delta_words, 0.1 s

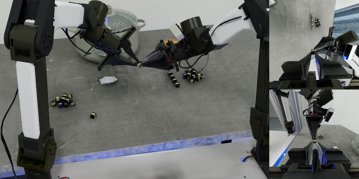R 30 590 1086, -95 23 -21, -21 -1 98, 12. L 3 582 1077, 73 67 16, 65 -75 14, 12. Camera 748, 0 53 85, 100 0 0

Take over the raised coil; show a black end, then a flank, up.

R right 0 tipaway 0 open 15 L left 1 tipaway 0 close 12
